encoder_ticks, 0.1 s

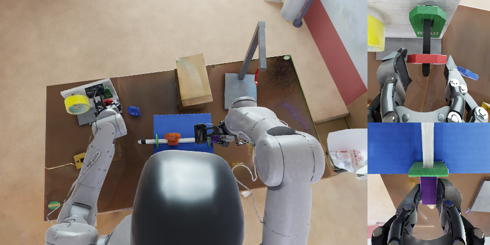R joints 49 -98 -84 -93 3 -36 -10, 418 -114 173, -3 23 -97, 99 14 0, 24. L joints 69 -73 -79 -98 81 38 -64, 531 345 138, 64 32 -70, 45 -89 0, 54. Camera 74 -3 1224, 35 2 -93, 10 -99 1
2605,937,1090,985,2083,1635,1936,24,2828,1218,1149,931,2974,2479,1314,54

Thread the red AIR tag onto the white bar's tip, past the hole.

2605,937,1090,985,2083,1635,1936,0,2883,1223,1159,859,2998,2507,1294,13
